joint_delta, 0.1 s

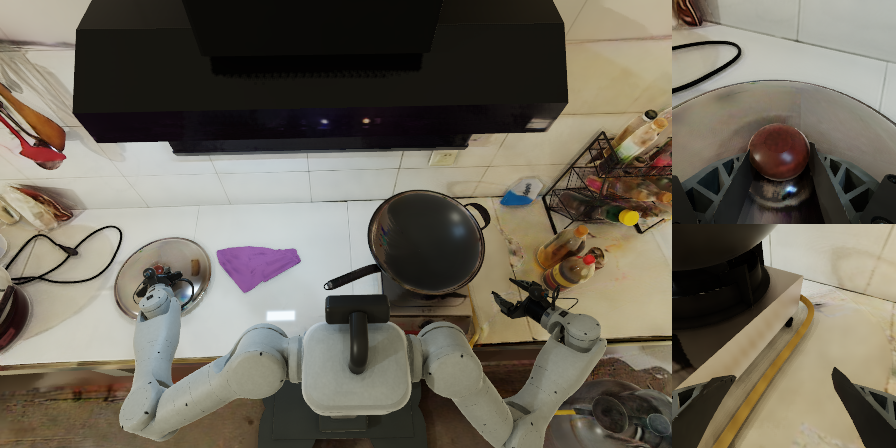R joints -131 -54 152 -92 18 13 80, 260 -500 152, 72 42 -55, 50 -87 -1, 82. L joints -44 31 63 -88 -76 12 12, 357 651 65, 70 41 -58, 50 -87 0, 40. Camera -131 46 1276, 48 -1 -87, -1 -100 1

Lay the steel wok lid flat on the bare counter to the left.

L491499515508504490499460
